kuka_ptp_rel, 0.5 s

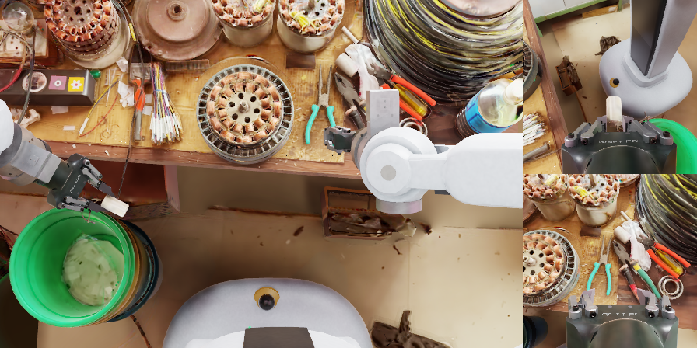R joints 31 46 -96 124 140 1 58, 410 -143 553, 40 4 -92, 3 -100 -3, 67. L joints 126 29 -43 -102 -30 -19 44, 297 277 515, -23 -43 -88, -89 46 0, 24. Camera 142 16 1583, 19 0 -98, -2 -100 0

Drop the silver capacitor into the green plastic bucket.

R: PTP_REL {A1 -2.73, A2 -1.20, A3 0.67, A4 -2.23, A5 4.16, A6 7.75, A7 3.65}
R: GRIP(68.0)
L: PTP_REL {A1 -4.18, A2 -9.57, A3 6.69, A4 0.46, A5 10.47, A6 -1.49, A7 0.01}
L: GRIP(0.0)
